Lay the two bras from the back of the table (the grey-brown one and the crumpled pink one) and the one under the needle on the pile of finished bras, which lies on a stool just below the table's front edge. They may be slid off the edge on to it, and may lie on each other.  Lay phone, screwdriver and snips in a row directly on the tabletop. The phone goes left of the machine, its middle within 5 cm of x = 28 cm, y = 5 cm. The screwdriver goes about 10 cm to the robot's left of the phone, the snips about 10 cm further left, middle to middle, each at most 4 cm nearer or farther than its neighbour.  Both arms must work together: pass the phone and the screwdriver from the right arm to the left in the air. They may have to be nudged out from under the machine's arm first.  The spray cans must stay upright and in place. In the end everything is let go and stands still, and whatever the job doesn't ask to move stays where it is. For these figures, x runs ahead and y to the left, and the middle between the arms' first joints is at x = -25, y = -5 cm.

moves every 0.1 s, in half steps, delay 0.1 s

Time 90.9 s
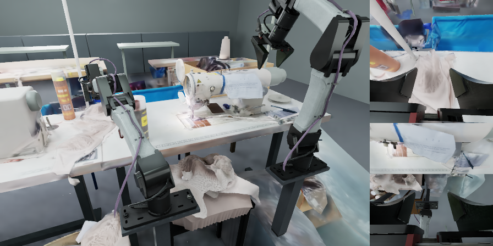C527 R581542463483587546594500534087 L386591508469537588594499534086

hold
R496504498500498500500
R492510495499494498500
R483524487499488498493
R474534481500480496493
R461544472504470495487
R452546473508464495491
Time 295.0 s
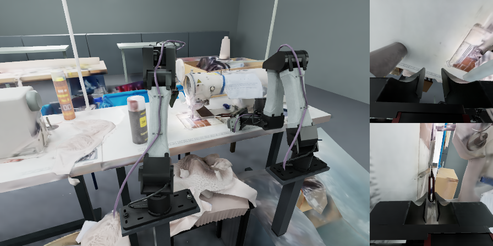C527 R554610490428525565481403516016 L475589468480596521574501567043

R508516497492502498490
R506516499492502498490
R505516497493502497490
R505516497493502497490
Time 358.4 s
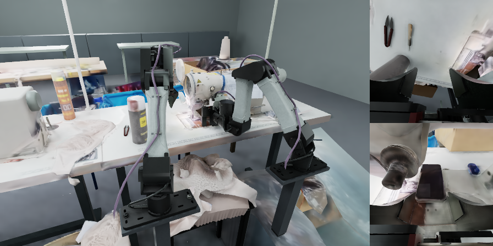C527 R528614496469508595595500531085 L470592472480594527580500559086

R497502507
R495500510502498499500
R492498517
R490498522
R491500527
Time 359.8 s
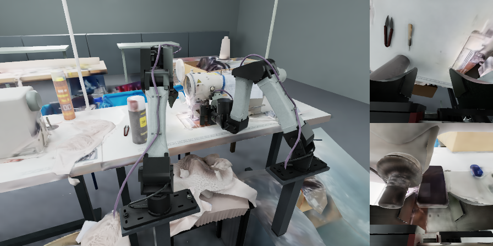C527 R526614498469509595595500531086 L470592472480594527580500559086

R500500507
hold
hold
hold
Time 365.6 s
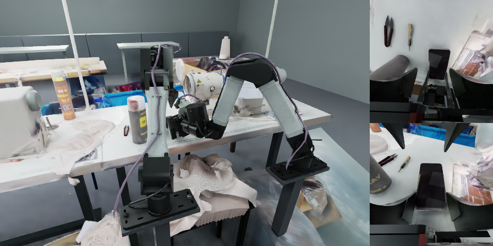C527 R485610460445517581582492557077 L470592472480594527580500559086

R456432516509498525490
R454430517509498525490
R455428519509498525490
R457426518509498525490
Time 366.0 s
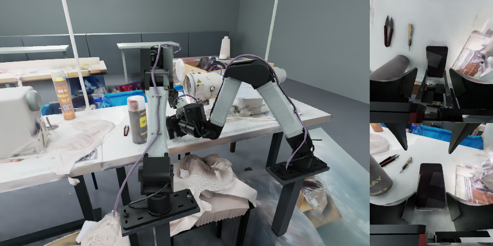C527 R482611461443517581581491559077 L470592472480594527580500559086

R464428513509500525490
R466428510509500525490
R468428509507500526490
R468428509507500526490
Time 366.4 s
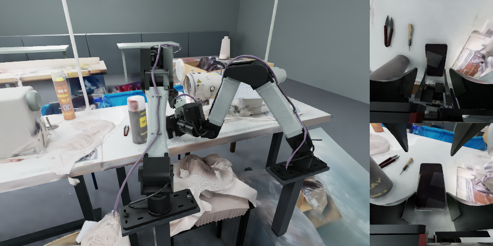C527 R481611462443517580580491559077 L470592472480594527580500559086

R468426509508500528490
R469424510508502528490
R474430507507502526490
R482442504507502522490
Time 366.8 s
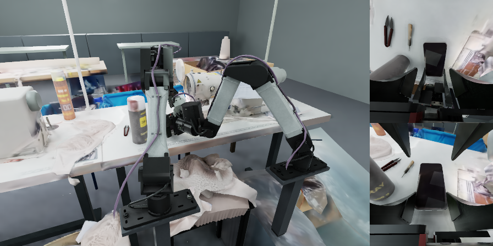C527 R479608463442515580580493559077 L470592472480594527580500559086

R489454502504500518490
R491460501505500516490
R494466501503500512490
R494474499501500509490
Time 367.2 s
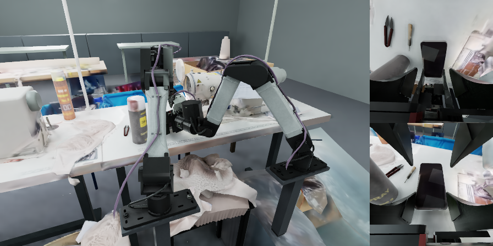C527 R477605463441510580581496559077 L470592472480594527580500559086

R497480499501500506490
R497484499
R498486501
R501492502
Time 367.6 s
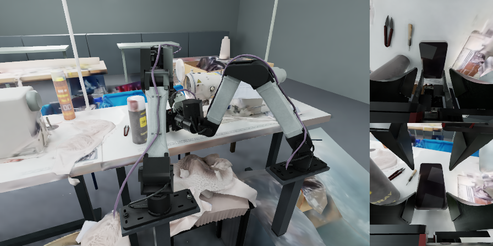C527 R477603464441508581581498559077 L470592472480594527580500559086

hold
hold
R500504500
R500504500
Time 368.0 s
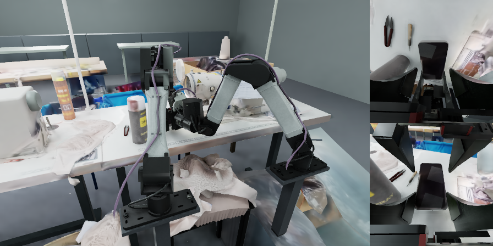C527 R477602464441507581581498559077 L470592472480594527580500559086

R500504500
R500504500
R500504500
R500504500
R500504500
R500504500 L500502500
R500504500 L500504500502500503500
L502506499505498504500
L502506499508498505500
L501498502515498509500
R502504499 L503490508522498512500
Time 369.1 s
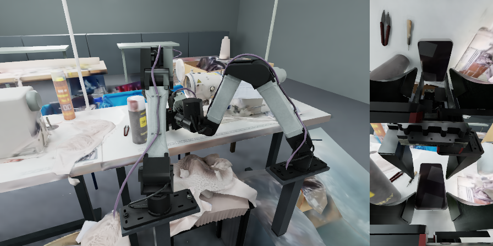C527 R477602464441507581581498559077 L470596470480595524580502559086

R502504499 L500494512523496514500
R502504499 L498498520523496514500
R502504499 L495498522519494512500
R502504499 L492500521515494509500
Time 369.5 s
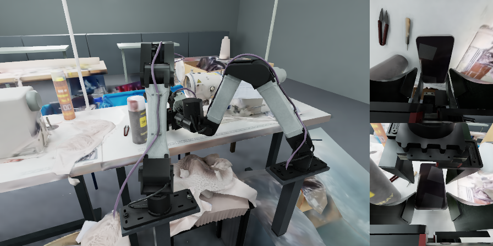C527 R477602464441507581581498559077 L471599469477593530581501559086

R502504499 L492496521514494508500
R502504499 L492498517511496507500
R502504499 L493498511509496506500
R503504501 L493498511509496506500
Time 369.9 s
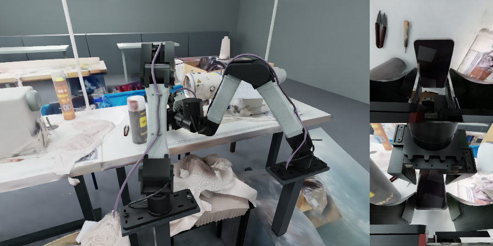C527 R477602464441507581581498559077 L471602470476592532581500559086

R503504501 L493500511509496506500
R502504499 L492498510506496506500
L494494509506496506500
L494492509506496506500
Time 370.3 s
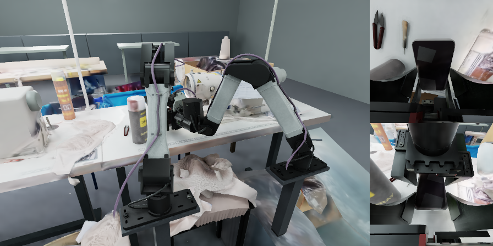C527 R477602464441507581581498559077 L471603470476591533581500559086

R503504501 L494492509506496506500
R503504501 L493492507506496506500
L493492507504496507500
L493492504503496505500
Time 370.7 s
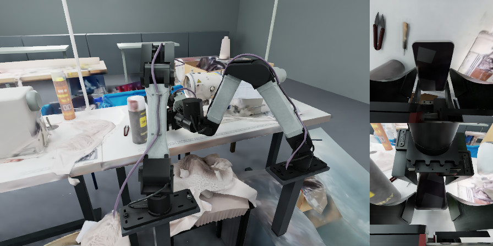C527 R477602464441507581581498559077 L470603471475591534580500559086

L497492502
L499492503
L502494503
L501494502
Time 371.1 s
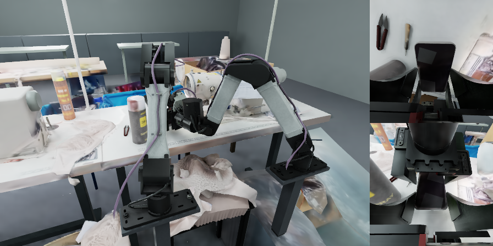C527 R477602464441507581581498559077 L469603471473590534579501561086

L501494502
L501494502
L501496502
L501496502
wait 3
L501498502502500499460
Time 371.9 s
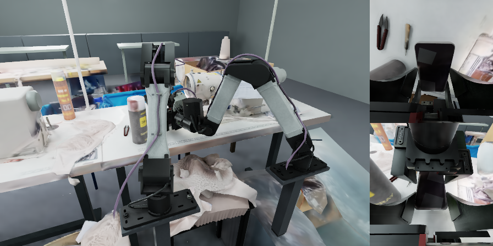C527 R477602464441507581581498559077 L470603471473590534579501561086

L501498502502500499460
L500498500500500500460
L500500500500500500460
L500500500500500500460
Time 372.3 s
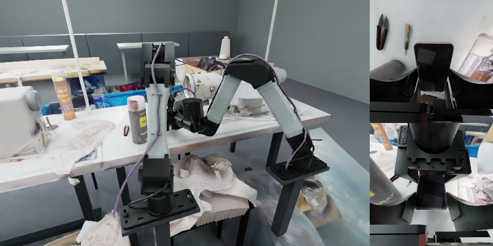C527 R477602463441507580580498559077 L470603472473590535579500561077

hold
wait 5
R501502502499500498514
R500502500500500500511
R500502500499500498510
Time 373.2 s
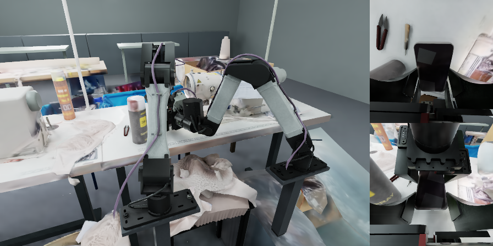C527 R477601463441507580581499559081 L470603472473590535579500561077

R500506500
R502508499
R502508499
R502510499
R503508501
R506508494
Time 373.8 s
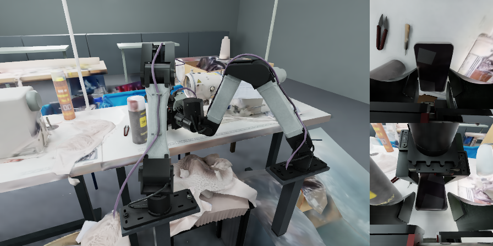C527 R476601464441506580581499559086 L470603472473590535579500561077

R510506486
R525502468
R539498452
R549490439498502501500 L498502504499504498490
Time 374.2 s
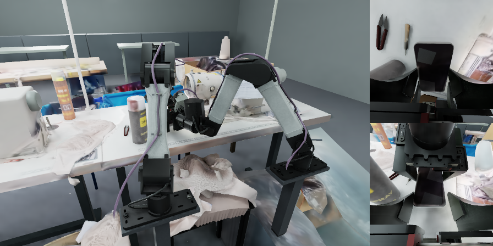C527 R479603462441509581581497559086 L470603472473590535579500561077

R553478438498504504500 L495504508497506499490
R566466454493506504500 L493510516496512498490
R575460469488510503500 L490514525493518497490
R571468481486510500500 L491518527492520495490
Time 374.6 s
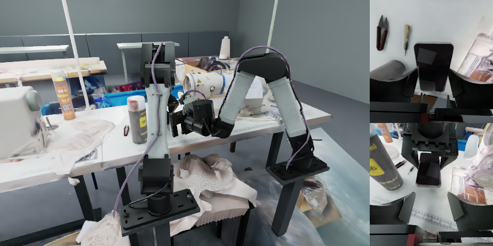C527 R489600452442512580581496559086 L470602473474589536580500559077

R575486484480510491500 L489538528487524494490
R582504484475510483500 L483556522480526494490
R591512483472510478500 L481562522477530493490
R596512484472510478500 L485562517476530492490
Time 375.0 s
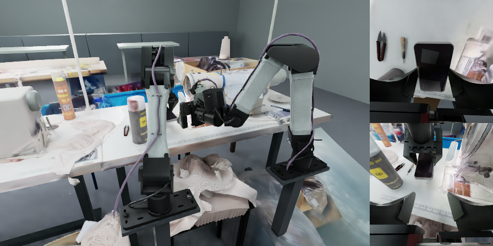C527 R499591449444517581583501556086 L469601479478589539586498552077

R602518486470510474500 L489558512476528492490
R602528486470510471500 L491556508479526492490
R573536485475506475500 L494552499481520493490
R565542483475504475500 L495556489480516494490
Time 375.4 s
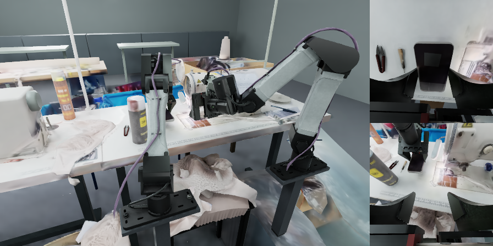C527 R511586448450526582586503551086 L467604484482591538590499543077

R559544482477502474500 L495554489481514493490
R560532483477502479500 L494554494484512493490
R551522484480500484500 L493554493484510493490
R543524485482500486500 L492552491484508493490
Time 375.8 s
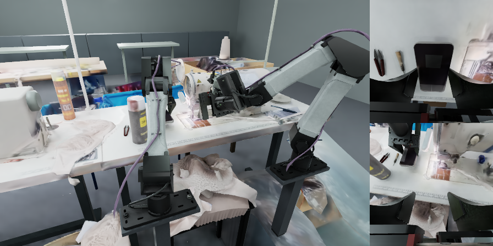C527 R520586447455536582588501548086 L467607484485592536592500538077

R528526487485498488500 L495548492485506495490
R520524487486498490500 L495548489487506494490
R519518488487498491500 L495550489487506494490
R520512490489498493500 L495552489487506494490
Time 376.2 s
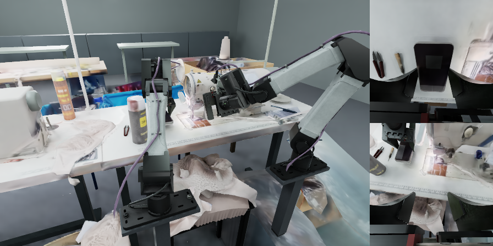C527 R525587446458542580588499547086 L467608485486593535593500537077

R518506491490498495500 L495556489487504494490
R512508493491498496500 L495556489487504494490
R506510494491498496500 L494558490487504494490
R501510494492498498500 L494560490487504494490
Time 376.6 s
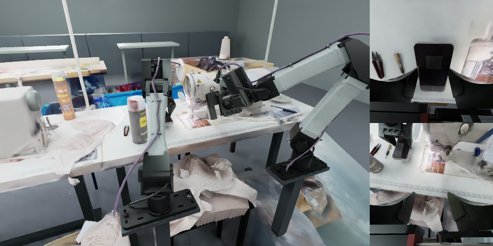C527 R528587445459545579588498547086 L467609485486593534593500537077

R498508497493498497500 L494558490487504494490
R496506498 L495556492488504496490
R496504498 L495552492490504495490
R494502499 L495548492490504495490
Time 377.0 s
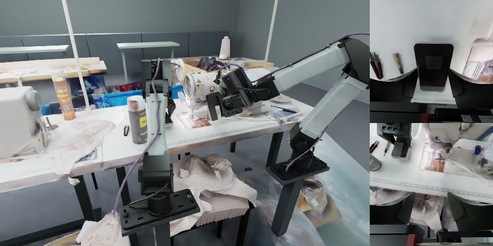C527 R529588445459547579588498547086 L467610484487593533593500537077

R494500499 L495548492490504495490
R494498499 L495548492490504495490
L496542493491504496490
L497526495495502496490
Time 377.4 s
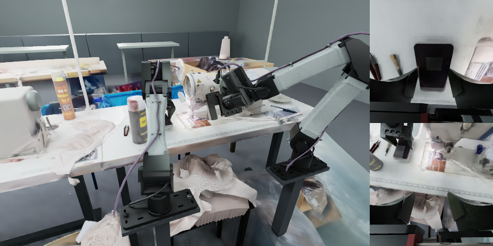C527 R528588445459547578588499547086 L466614484488595530593501536077

R500504500 L500506500
hold
hold
hold
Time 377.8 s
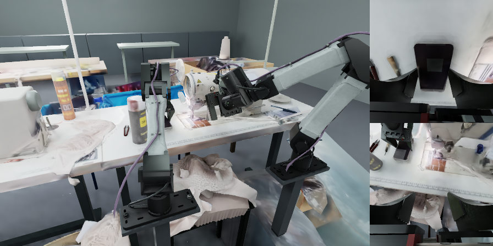C527 R528588445459548578588499547086 L466616483489595529594500535077

hold
L500504500
L500506500
L500508500
L500508500
L500508500
L500508500
L500508500
L500508500
L500508500
L500508500
L500508500
L500508500
L502508499498500501514
L502506499498500501511
L502506499498500501510
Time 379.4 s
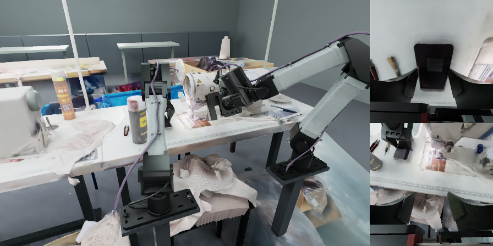C527 R528588445459548578588499547086 L466616484489595530594499535081

L500508493
L500508488
L500506488
L501506490
L500506488
L500506488
L500506488
L500506488
L500506488
L498496489
L498486489498500501500
L499464491
L501444490502500503500
L499430491505500504500
L497418492507500503500
L486418490507500503460
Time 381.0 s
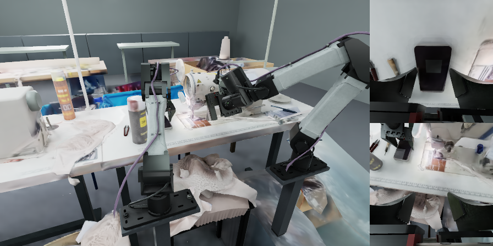C527 R528588445459548578588499547086 L466616485489594531594499535086

L476416489507498503460
L452414488509498504460
L425412481509498504460
L430412482509498504460
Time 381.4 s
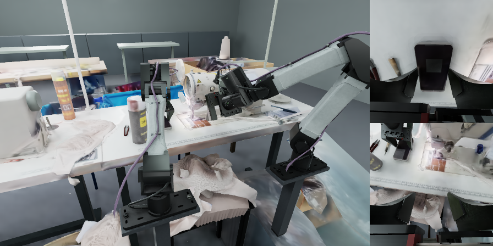C527 R528588445459548578588499547086 L464616483489595530594499535077

L422414478509498504490
L429414476508502502490
L450416480508504502490
L453420478507506500490
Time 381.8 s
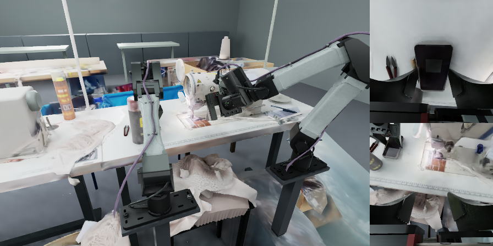C527 R528588445459548578588499547086 L451615480488595528592501538077

L447426467504506500490
L440432457501506497490
L435438453496504498490
L452438461
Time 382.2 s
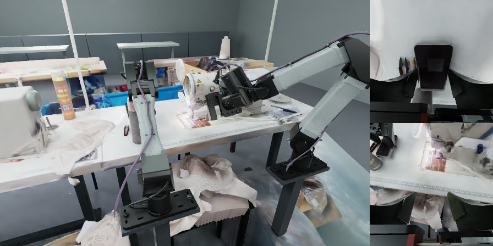C527 R528588445459548578588499547086 L444616477490596527593500537077

L465446463496506498490
L475452468496506498490
L482454471496506498490
L486464471493504497490
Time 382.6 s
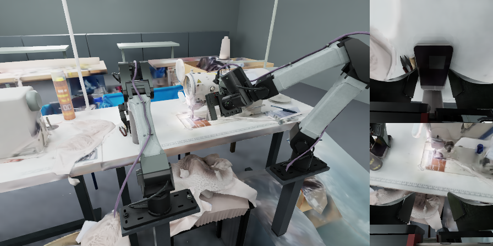C527 R528588445459548578588499547086 L436616472491597524593499536077

L488474470492502498490
L488480470490500499490
L489480471490498499490
L491486470489498497490
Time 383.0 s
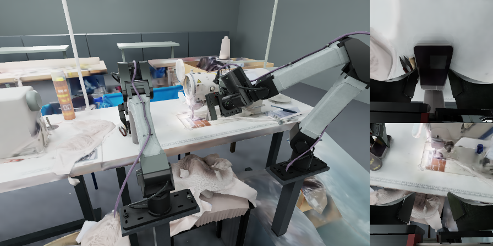C527 R528588445459548578588499547086 L436616472493597524594499534077

L490492469489498497490
L490496469486498497490
L490502469486498497490
L490504469486498497490
L490504469486496497490
L490504469486498497490
